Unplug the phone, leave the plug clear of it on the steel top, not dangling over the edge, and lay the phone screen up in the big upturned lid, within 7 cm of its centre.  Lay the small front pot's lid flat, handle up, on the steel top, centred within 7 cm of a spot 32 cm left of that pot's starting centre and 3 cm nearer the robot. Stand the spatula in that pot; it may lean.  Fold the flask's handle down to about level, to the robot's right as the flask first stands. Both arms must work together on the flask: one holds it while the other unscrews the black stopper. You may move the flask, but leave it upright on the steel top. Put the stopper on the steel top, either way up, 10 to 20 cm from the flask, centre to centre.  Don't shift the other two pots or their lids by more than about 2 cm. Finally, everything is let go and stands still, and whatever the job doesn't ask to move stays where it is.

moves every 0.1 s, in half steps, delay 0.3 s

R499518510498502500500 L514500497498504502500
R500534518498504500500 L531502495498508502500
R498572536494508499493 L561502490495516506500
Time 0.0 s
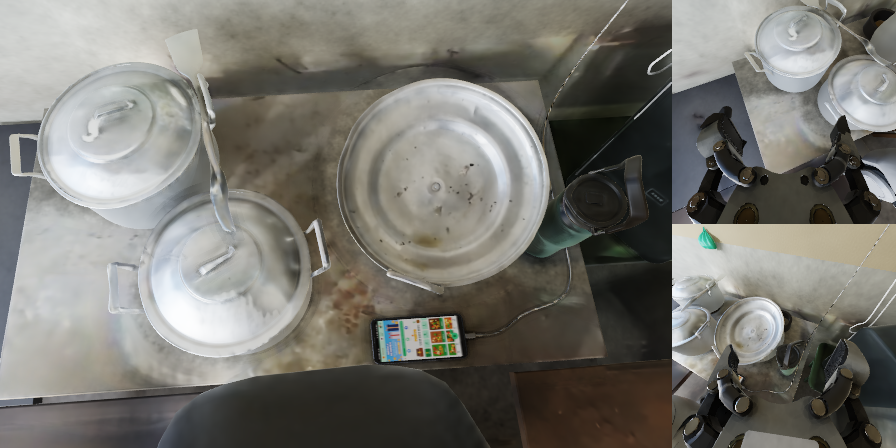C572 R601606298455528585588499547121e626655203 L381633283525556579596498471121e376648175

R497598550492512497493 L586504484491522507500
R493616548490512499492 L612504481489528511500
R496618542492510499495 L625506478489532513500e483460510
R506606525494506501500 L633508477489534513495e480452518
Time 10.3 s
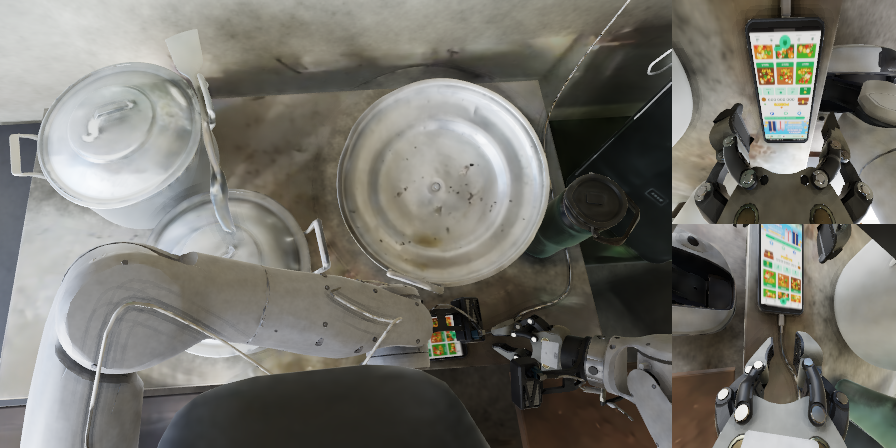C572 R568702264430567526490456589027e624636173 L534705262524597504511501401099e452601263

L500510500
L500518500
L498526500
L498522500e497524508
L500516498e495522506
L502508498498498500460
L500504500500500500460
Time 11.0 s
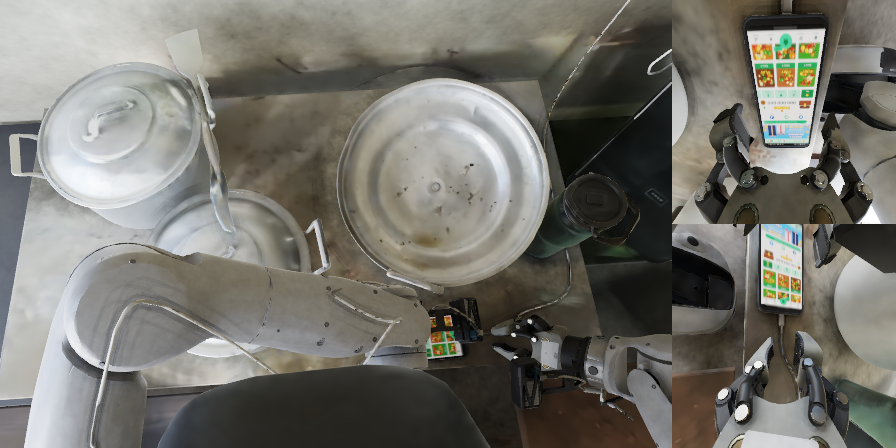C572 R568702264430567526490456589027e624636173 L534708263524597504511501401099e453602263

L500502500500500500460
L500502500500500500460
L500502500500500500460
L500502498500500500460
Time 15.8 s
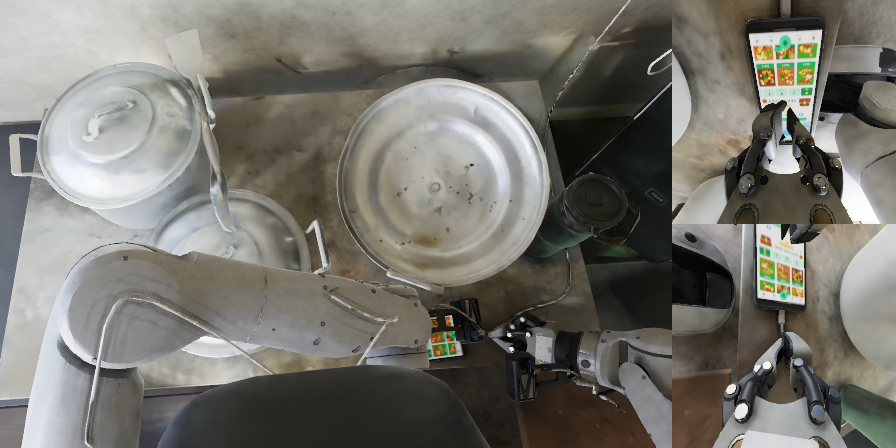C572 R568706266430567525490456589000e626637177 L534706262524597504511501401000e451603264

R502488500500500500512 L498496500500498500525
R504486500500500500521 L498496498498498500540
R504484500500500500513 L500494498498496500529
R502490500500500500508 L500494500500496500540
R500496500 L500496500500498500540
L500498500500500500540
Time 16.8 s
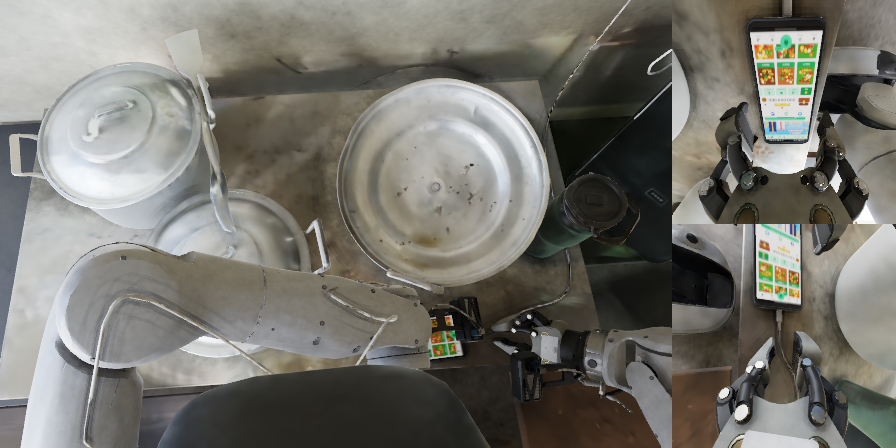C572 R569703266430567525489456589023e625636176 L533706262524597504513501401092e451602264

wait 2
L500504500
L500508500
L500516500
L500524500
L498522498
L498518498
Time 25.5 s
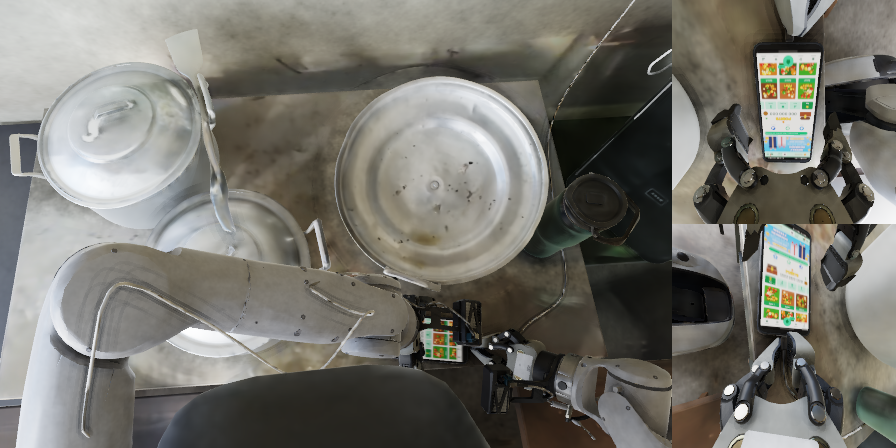C572 R560708261432565533503457590007e620639167 L539708264543590499494501400103e447606265

R491468507503498488494e506488505 Le506490497
R491472505503498488494e509484509 Le506490497
R492480501501498490494
R494484501
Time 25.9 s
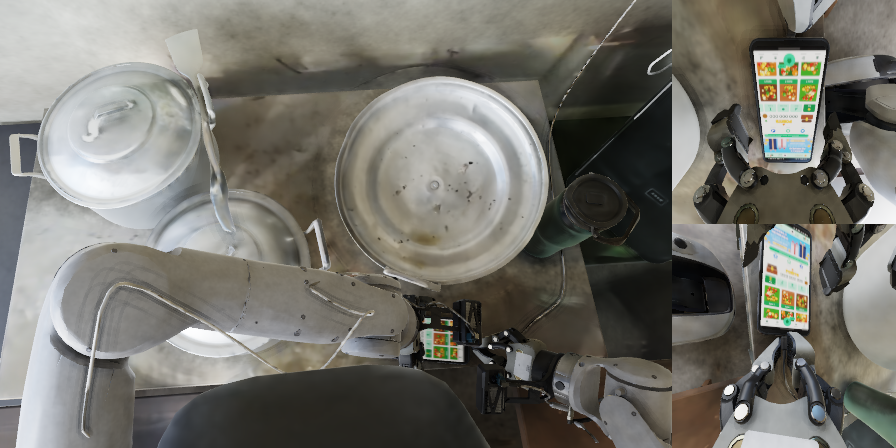C572 R559703261438571533500458591007e619639166 L539708264543590498495501400103e447606265

R496488504
R496492504
R496492504
R496492504
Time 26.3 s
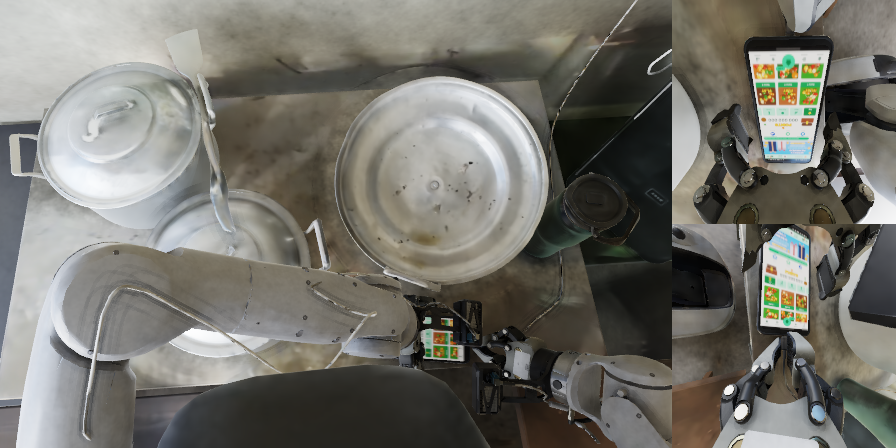C572 R559701261442575532497458591007e620637167 L539708264543590499494501400103e447605265

R498494502
hold
hold
hold
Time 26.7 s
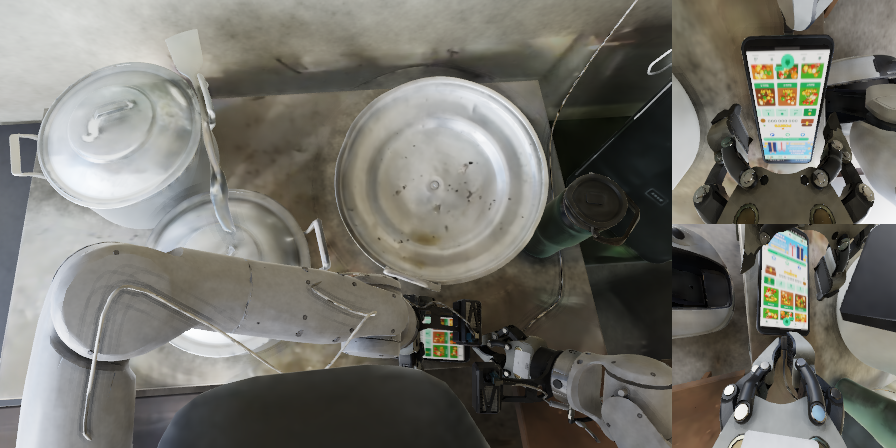C572 R559700261442574533497458591007e620637167 L539708264543590499495501400103e447605265

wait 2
L500502500
L500502498500498502495
L500504498500498502495
L502502500500500500460
Re504490502 L502500502500500500460
Re504490502 L500500500500500500460
Re504490502 L500502500500500500460
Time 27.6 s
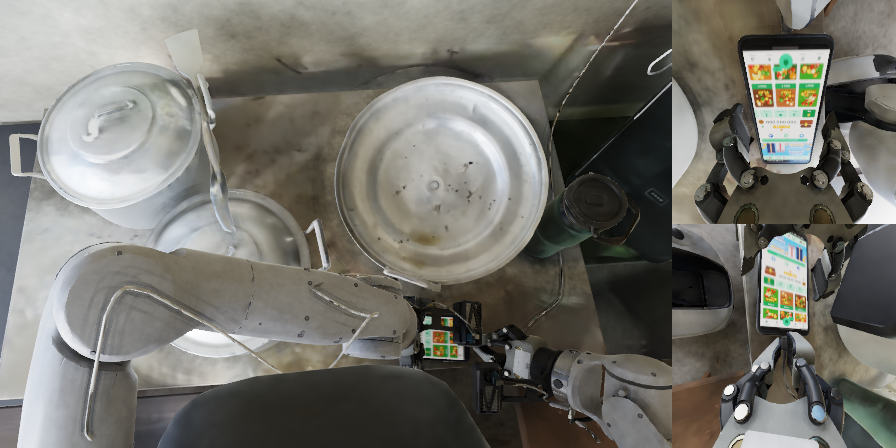C572 R558700261442574533497457590007e620637167 L539708263542591499495501400099e448605265

Re504490502 L500502500500500500460
Re504490502
Re504490502
Re504490502
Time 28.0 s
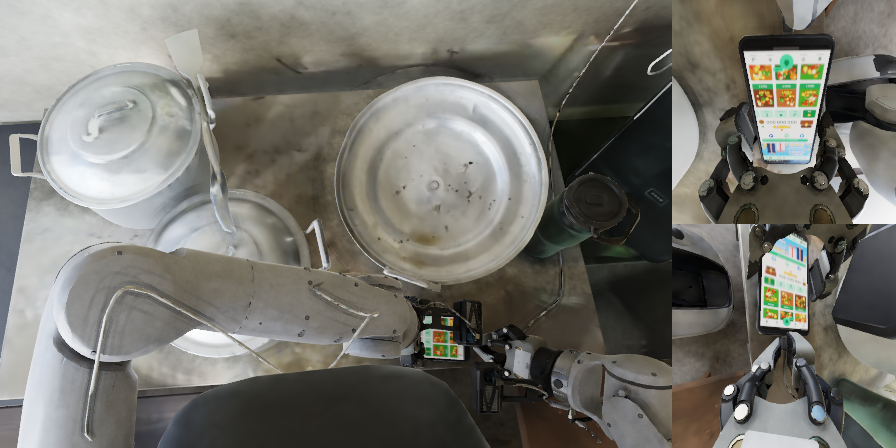C572 R559700261442574533497457590007e620637167 L539708264542591499495501400088e448605265

Re504490502
R502500500
R506500499
R512498499
R516498500
R526496499e499484494
R534496499e499482492
R532500499
R526500499
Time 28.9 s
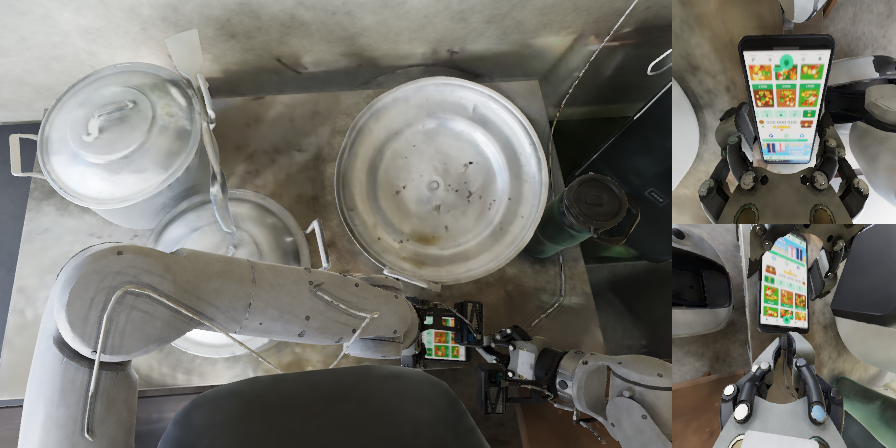C572 R560699261441574533497457590007e620637166 L539708264542591499495501400088e448605265

R516502500
R508504499
R504502498
hold
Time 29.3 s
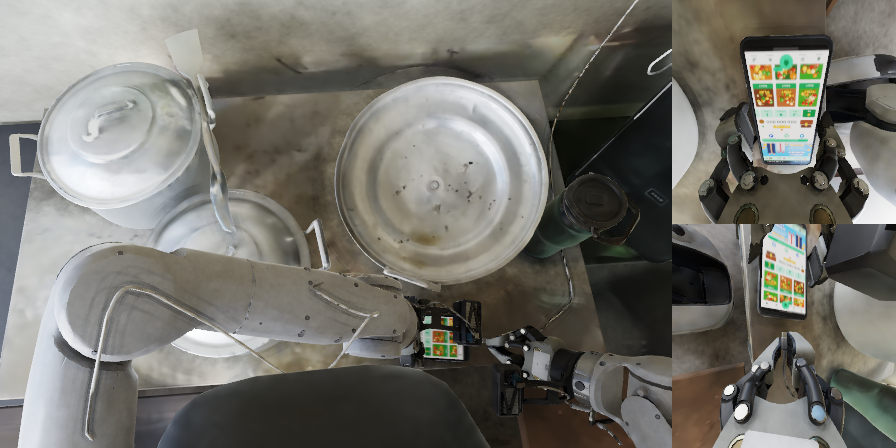C572 R565698261441574533497457590007e619635165 L539709264542591499495501400088e448605265

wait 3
R504506502500498504494 L500498498500498502490
R508510505499498506494 L500498498500498504490
R513518507499498512494 L502498498501498508490
R515524510500496516494 L502496502501498512490
R521530510500496516494 L502496500501496514490
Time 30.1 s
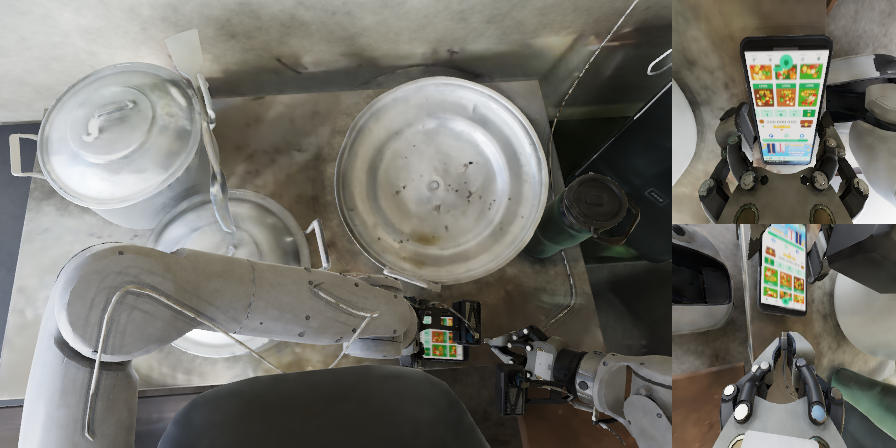C572 R566699261440573533497457590007e620634165 L539709263541591499495500400088e449605265

R519528510498494518494 L502496500501496514490
R515528508499496514494e512518525 L502496498501496512490
R513526507499498508494e506522517 L502496500501496512490
R505514507 L502498500501498510490e510510501
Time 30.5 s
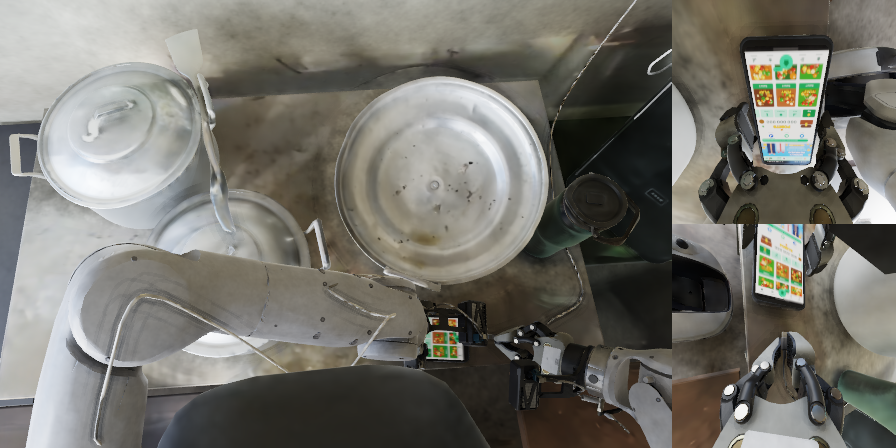C572 R569703263431565531499456590007e622634169 L538709263533594499497500400088e452604264

R502508504 L502498500501498508490e504514502
R498504502500500500514
R498502502500500500514
R500500502500500500511
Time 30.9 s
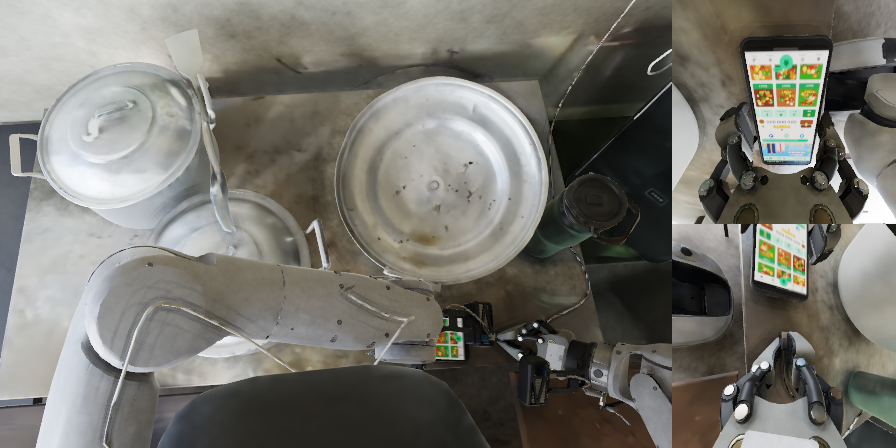C572 R571707264427562530501457590007e623637172 L539708263526597501498501400088e456604263

hold
hold
hold
hold
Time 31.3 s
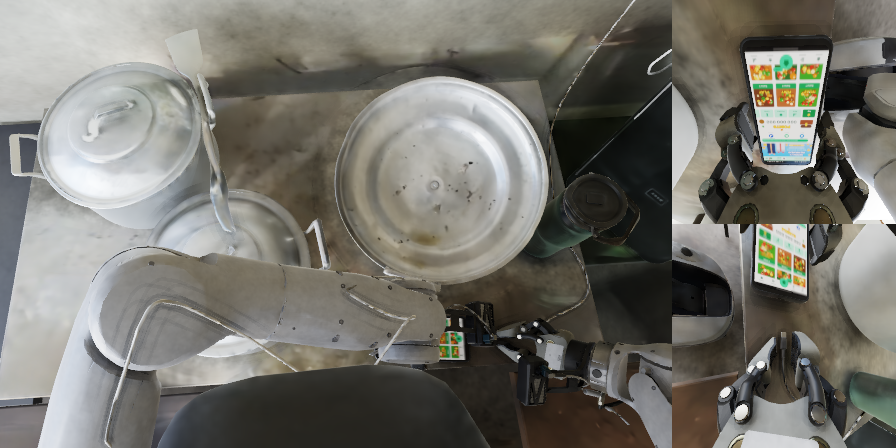C572 R571707264427562530500457590019e624637173 L539708263525597500499501400088e456605264

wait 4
R502496496 L500492496
R507490495 L499484492500498498490
R517478492502504504509 L498464484500496498490
R525472488501508508509 L494450479502494500490
R540470486500518518517 L492426477502494500490
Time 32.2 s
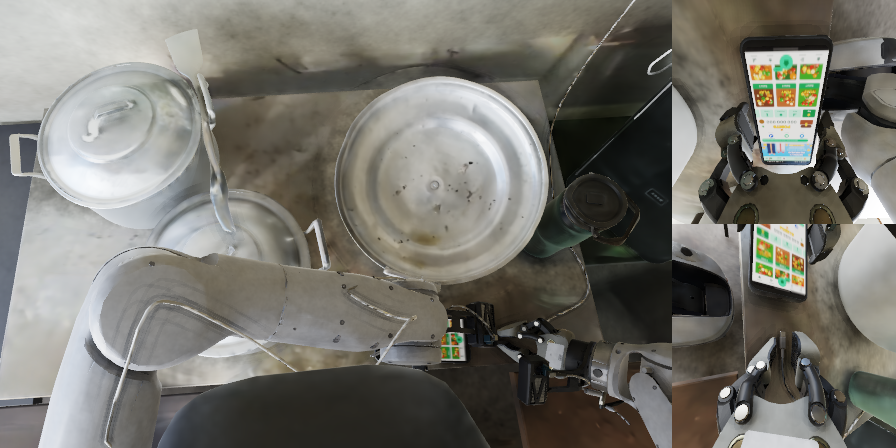C572 R572707264427562530501457590020e623637172 L539708262524597500500500400088e456604263

R552468485502526524513 L488410479500494498490
R563470488503536532522e455516441 L489392491503494494490
R569472489504544539516e451522443 L488384497503496492490
R566474500504548541523 L497380508503496488490
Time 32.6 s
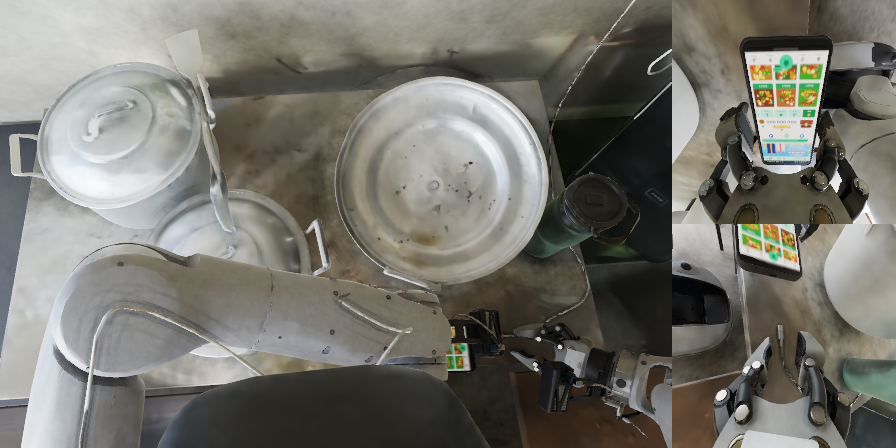C572 R577700262424554537512456589035e620636166 L537696257524597501505500400088e452598262

R560478508504546539516 L502382516505496486490e460422458
R543482530505548535521 L506398541509492487490e477420451
R534486547505550533514 L508412565515488489490
R518484566507550533520e469538487 L509434593517480494490
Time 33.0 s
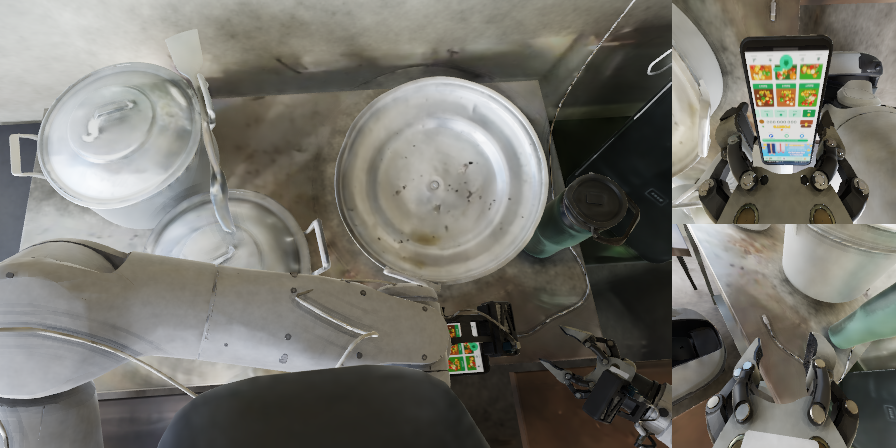C572 R589694262427531561549463579062e611640157 L536673257530595502509500400088e443587259

R511486577507550531514e472542495 L512446606518474496490e521460468
R502488579507548531519 L511468616518474498490e535466469
R504484581509550531513 L506480621520478502490
R501486572507544527516 L504504621514484501490
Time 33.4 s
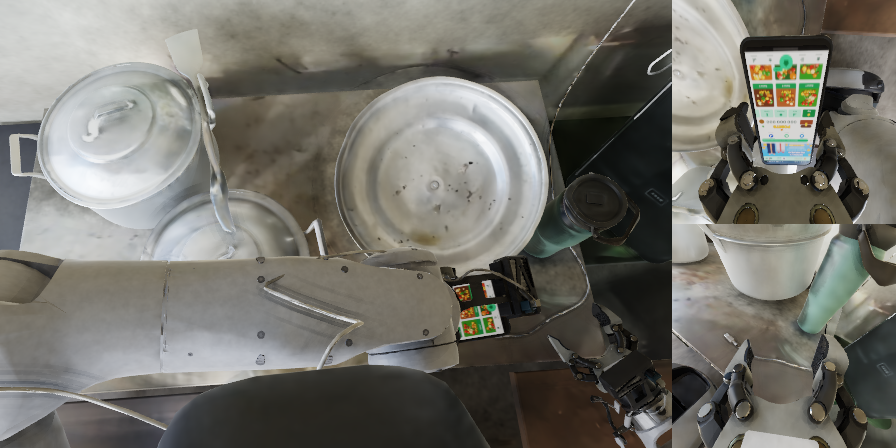C572 R597690274450514585582476552087e604649153 L538657270535592514520508402088e441577252

R500486564508538525510 L505518617508490501490
R500488546506526519509 L501540611502494500490
R497490530505516513500 L500550606
R499494514501508506500 L499556590
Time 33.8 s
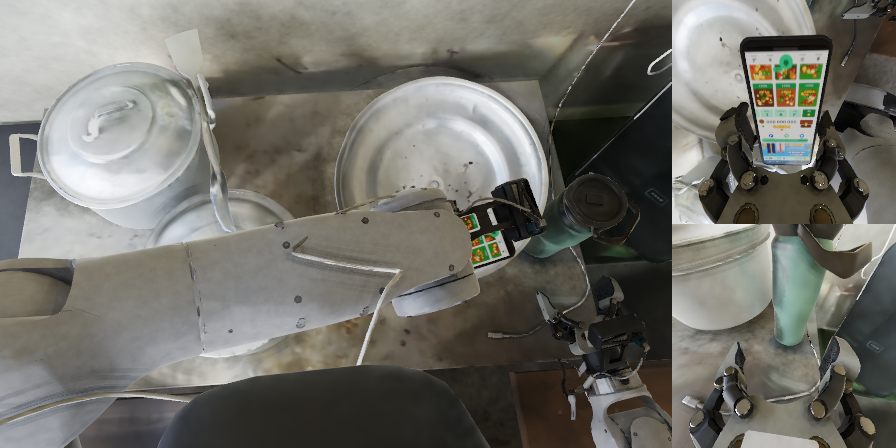C572 R599689290480503598598492520108e597660154 L540655294533590529532518407088e448576251

R498496504 L499556576
L501552552
L498546536
L500534520
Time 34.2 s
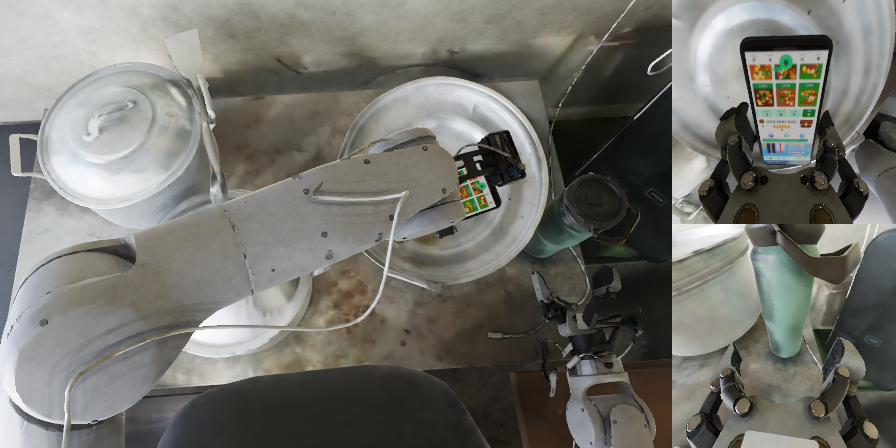C572 R599687295490500600600499510114e594667156 L541664314532590530534519408088e454586256

L499526514
L499516508e495522510
L498510504e491518509
L502502502500500498516
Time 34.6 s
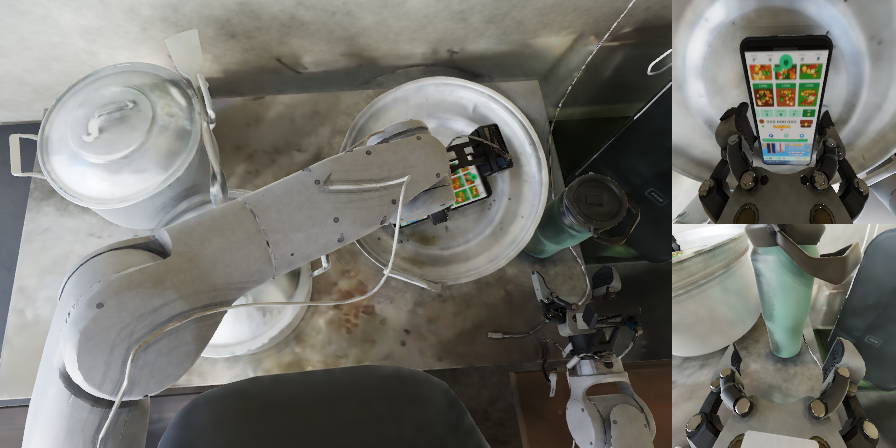C572 R599687295490500600600500510114e594667156 L541673320532590530534518408088e457594259

L500498504500500500516
L498498504500498500513
hold
hold
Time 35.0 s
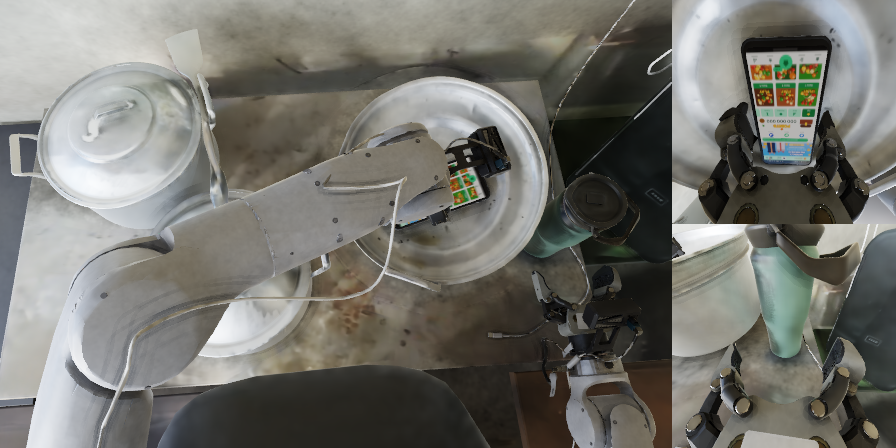C572 R599687295490500600600500510114e594667156 L541674320532590530534519408088e457596260

hold
hold
hold
hold
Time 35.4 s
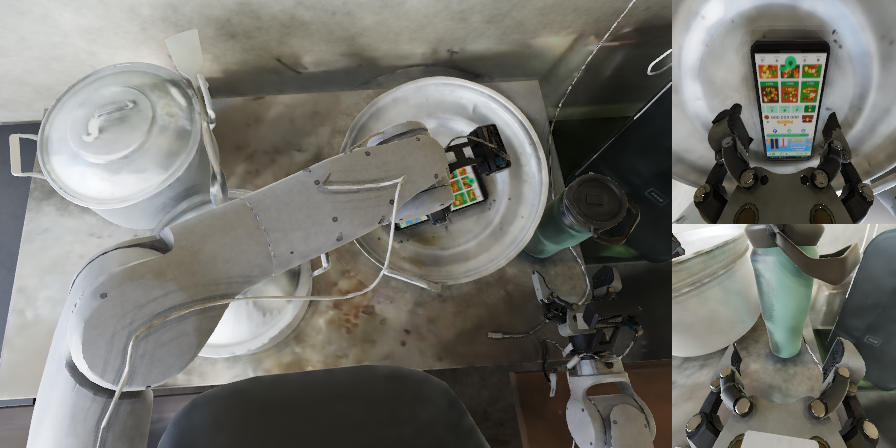C572 R599687295490500600600500510114e594667156 L541674321532590530534519408102e457596260

L498490498
L498478496
L499452488502502500500
L498436480502506500500
L502420462502516498500
L505412444502522498500
L512412423504534498500
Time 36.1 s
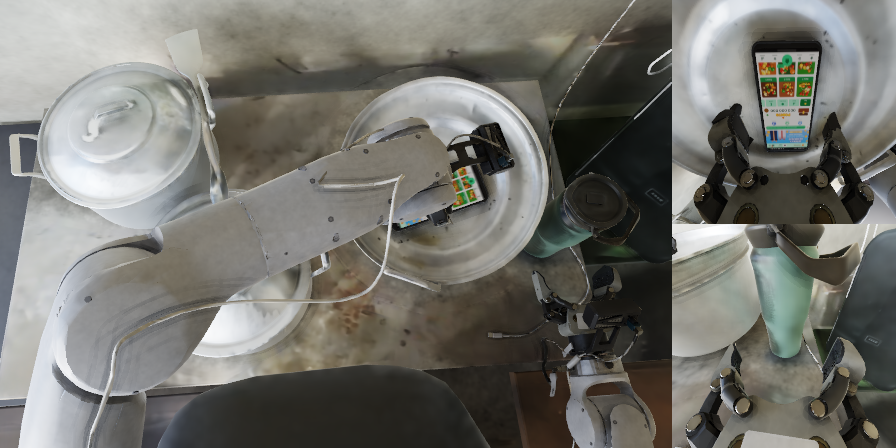C572 R599687295490500600600500510114e594667156 L541669319532590530533519408102e455593259

L517418407506544499500
L518422399506548497500
L518422395506550497500e480438454
L515432409506544499500e491440451
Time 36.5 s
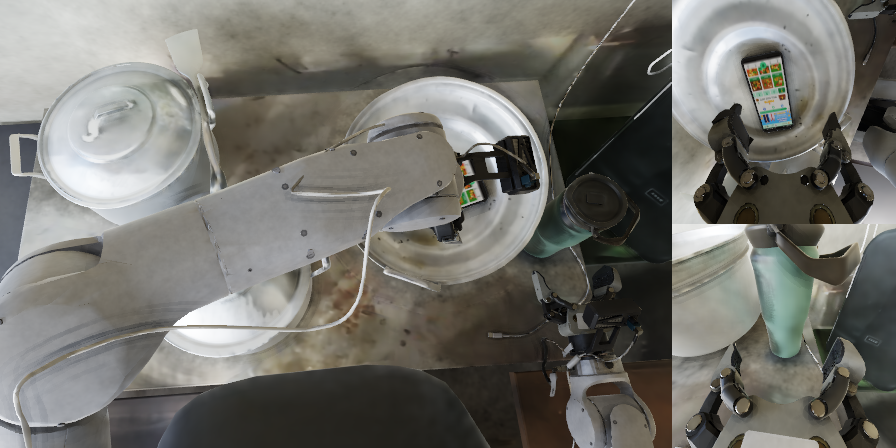C572 R599687295490500600600500510114e594667156 L542653305538589523514519403102e449582255

L511442427508538501500
L509458449504526498496
L507470465502516498500e505468466
L502486484502508500500e509474471
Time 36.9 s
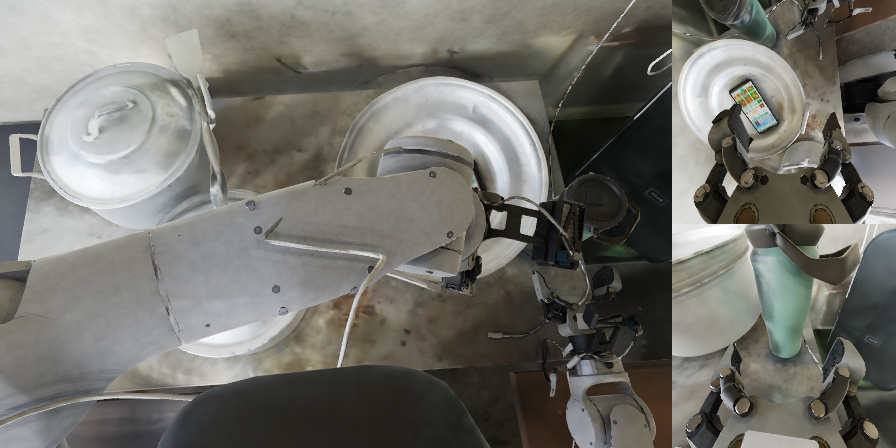C572 R599687295490500600600500510114e594667156 L545639285546588512481523404102e445572247

L498496500
hold
hold
hold
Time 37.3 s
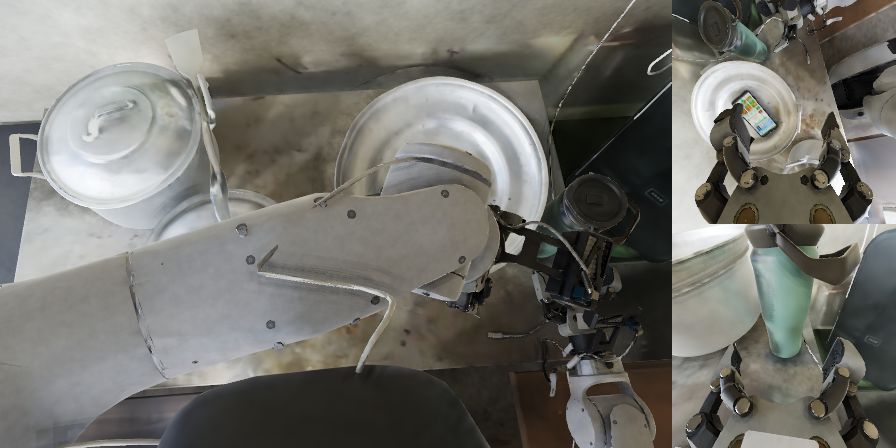C572 R599687295490500600600500510114e594667156 L546634279548588508471524407099e445568243

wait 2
R499500510
R498500520
R494500542
R492500558 Le512484479
R490496565 Le512482475
R491494567 L498500504
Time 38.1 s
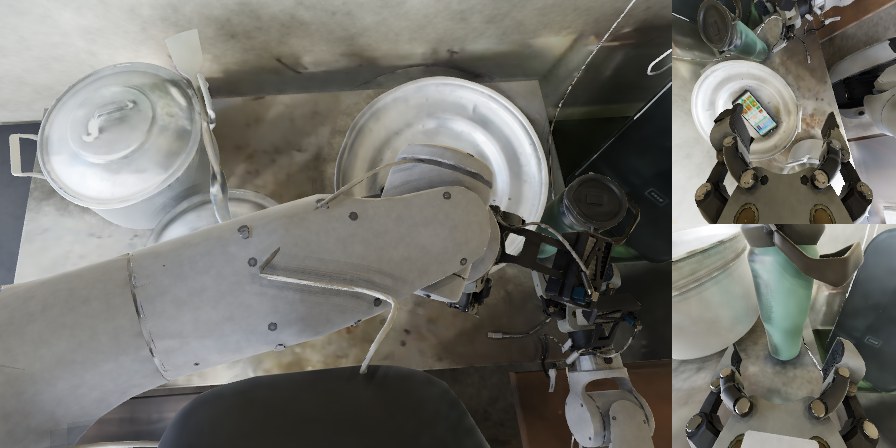C572 R599687297491500600600500509114e594668157 L546634279547588508471524407099e446567243

R492494558
R493494550
R495498534
R496498520 Le508488485
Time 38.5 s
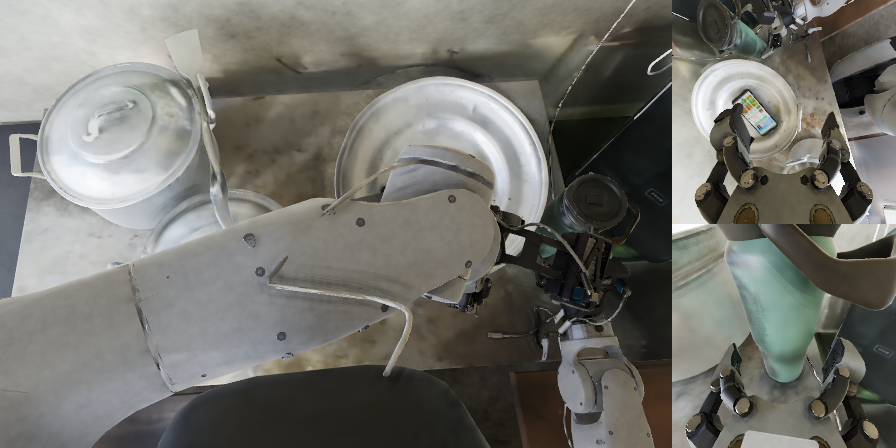C572 R598687310491500600600500509114e598674168 L546634279547588508471524408099e447565240

R497500510500500498460 Le508490485
R498500504500500498460
R498500502500500500460
R498500502500500500460
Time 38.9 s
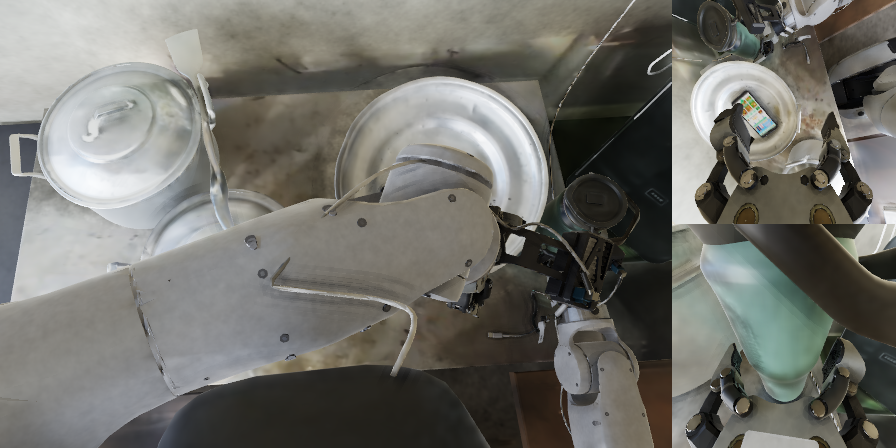C572 R597687315491500600600500509114e600677173 L547634278548588508471524407099e448565239

R498500502500500500460
R498500502500498500460
R498494496 L509502495504506502500
R501488490 L517504490506514505500
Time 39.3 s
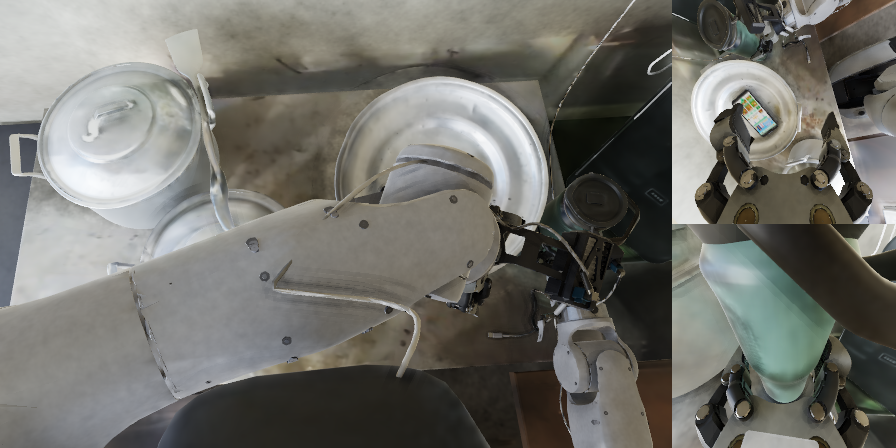C572 R597687316491500600600499509090e600677174 L546634279547588508471524407099e448565239

R496480476500496496490 L537508475511528507500
R496480482e500488482 L530506483510520505500e523510506
R494476475503496494490 L537510475509524507500
R496480482502496496490e500488482 L523506486508516505500e519514512
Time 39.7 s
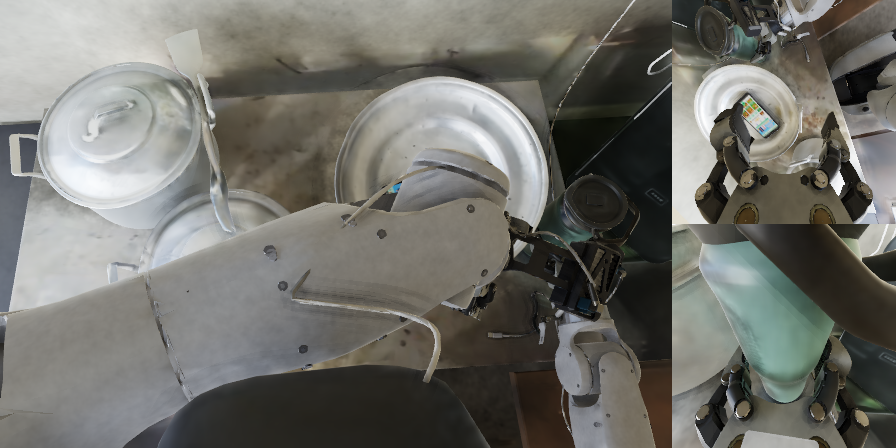C572 R597687315490501600600499510090e600676173 L548635278546589508466526410099e450565238

R499486492e501494492 L513504487502506502500e502516518
R485482470503490492490 L526512484508518505500
R483482470503490492490e503478474 L528510485508518503500e523516508
R478482456503488488490 L541522474509524507500
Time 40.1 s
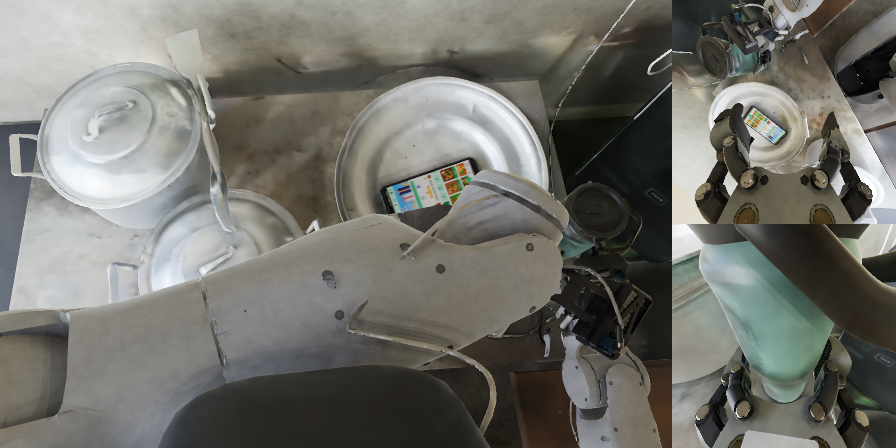C572 R596685310487502599599496513090e600673168 L554637274542590508450530419099e456567240

R460480434504478480490 L542530482509524507500
R448484419502472476490 L544542478505520507500
R448488415501472474490 L525532492504508502500
R448488415499470474490 L514524497
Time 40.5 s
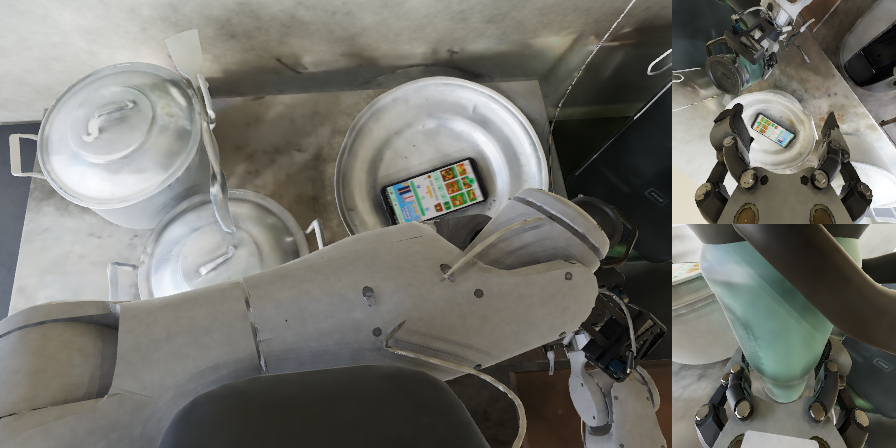C572 R591683302478502597597488522090e600668162 L560640271539592508438533429099e461571242

R453488423498474478490 L504512500
R460490434500478482490 L502506498
R470490453501484488490
R481490470501490492490
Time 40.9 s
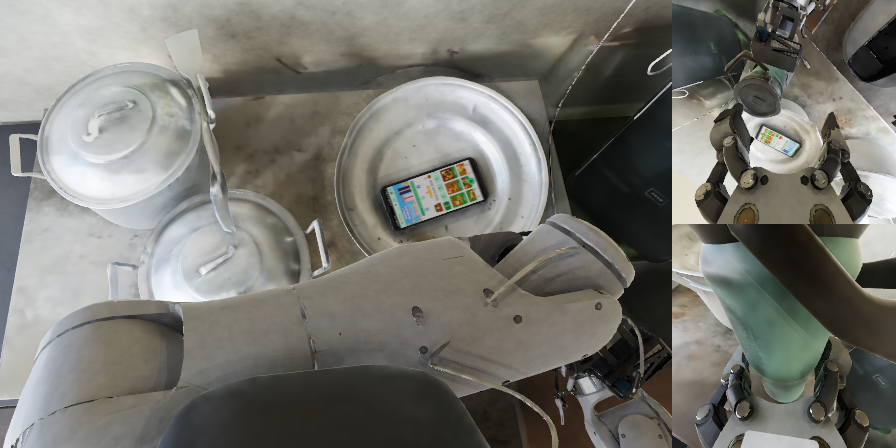C572 R580681285459509591586471542090e599655152 L564645269538592508433534434098e466574242

R491490485502496496490
R496492496
R498492500
R498492500
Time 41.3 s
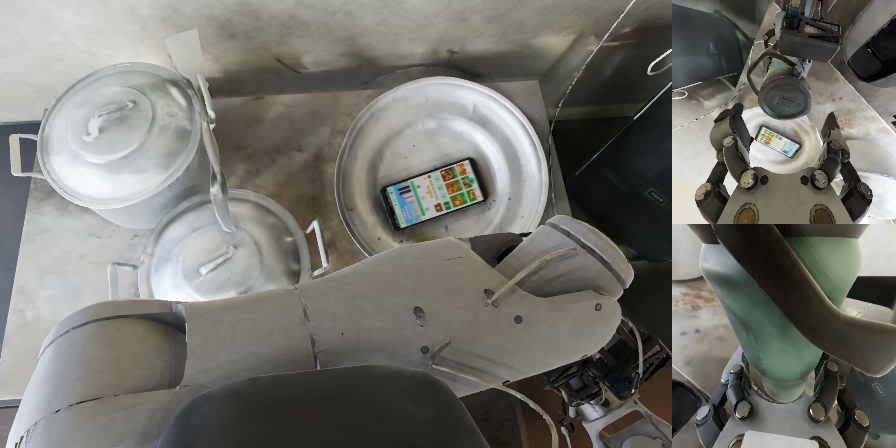C572 R575681277451514586579465551090e598648147 L564646269538592508433534434098e467574243

R498492502
R498492502
R498494502
R498494500
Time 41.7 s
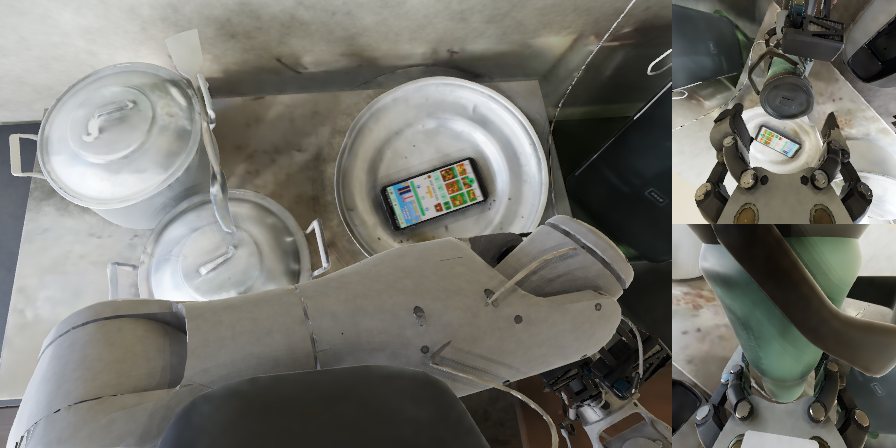C572 R574681276451514586578464551090e597647147 L565646269538592508433534434098e467574243

R500496500
hold
hold
hold
